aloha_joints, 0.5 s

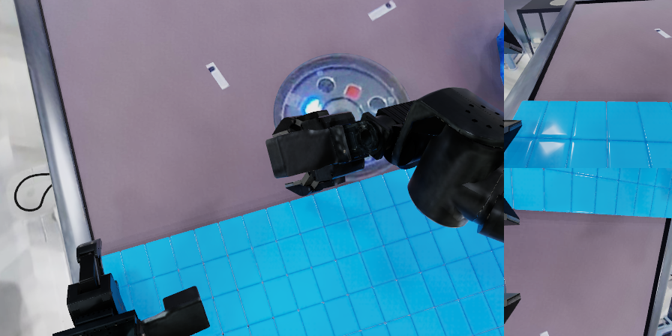R joints -23 -32 53 -96 18 30 45, 441 -63 88, 26 48 -84, 95 0 30, 66. L joints 5 45 -54 -118 -47 59 -17, 359 227 76, 73 3 -68, -68 -3 -73, 67. Camera 158 64 925, 32 -8 -94, -25 -97 0
[0.089, 0.791, -0.948, -2.056, -0.829, 1.035, -0.289, 0.63, -0.399, -0.555, 0.930, -1.675, 0.309, 0.521, 0.788, 0.62]

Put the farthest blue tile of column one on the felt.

[0.112, 0.778, -0.944, -2.028, -0.812, 1.015, -0.246, 0.63, -0.399, -0.555, 0.930, -1.675, 0.309, 0.521, 0.788, 0.62]
